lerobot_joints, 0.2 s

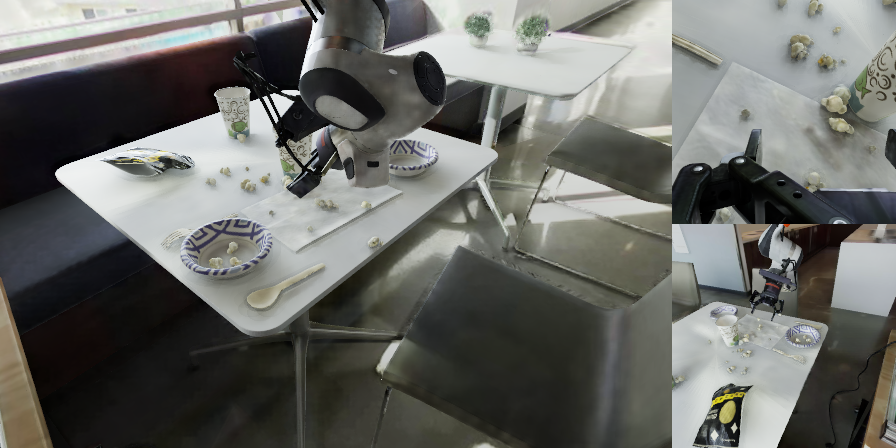R joints -17 43 9 -99 46 116 20, 615 69 83, -8 74 -66, 88 36 30, 88. Camera 218 -531 473, 51 64 -58, 78 -63 -2
{"j1.pos": -16.6, "j2.pos": 42.6, "j3.pos": 8.6, "j4.pos": -98.6, "j5.pos": 46.2, "j6.pos": 115.6, "j7.pos": 19.9, "grip.pos": 100}

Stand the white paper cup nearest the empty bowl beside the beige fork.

{"j1.pos": -19.9, "j2.pos": 49.1, "j3.pos": 12.7, "j4.pos": -94.5, "j5.pos": 61.7, "j6.pos": 115.3, "j7.pos": 29.9, "grip.pos": 100}
